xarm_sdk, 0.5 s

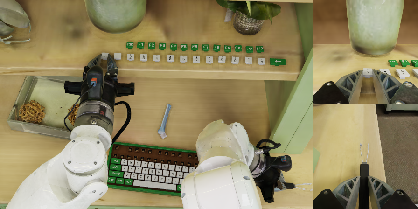R 478 -366 41, -2 -65 -76, -100 2 0, 15. L 643 87 365, 99 -3 -17, -3 -100 0, 15. Camera 9 -17 1196, 53 -1 -85, 0 -100 2
right.set_servo_cartesian([478.0, -365.9, 41.0, 180.0, -40.3, -91.4])
right.set_gripper_position(143)
left.set_servo_cartesian([643.5, 86.6, 364.9, 179.6, -80.4, -1.3])
left.set_gripper_position(142)

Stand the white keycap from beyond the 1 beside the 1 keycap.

right.set_servo_cartesian([476.0, -376.3, 20.3, 179.4, -42.9, -90.5])
right.set_gripper_position(0)
left.set_gripper_position(0)
